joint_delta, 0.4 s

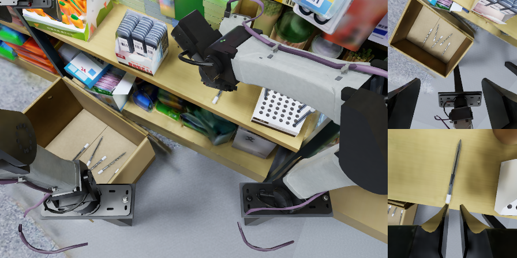R joints 42 84 56 -41 34 53, 273 -86 550, 59 -23 -77, -32 -95 4, 15. L joints 11 86 109 -86 6 10, 278 271 755, 46 -2 -89, -1 -100 2, 87. Camera -116 -5 1154, 39 -2 -92, -1 -100 1

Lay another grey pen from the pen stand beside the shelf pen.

R513533556354453275506
